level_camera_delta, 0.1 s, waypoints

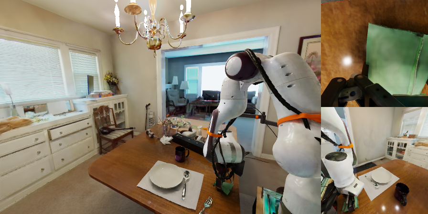R 351 620 650, 2 100 -2, -62 -1 -79, 74. Camera 627, 0 21 98, 100 1 0

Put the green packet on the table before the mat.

R498500503501501501460
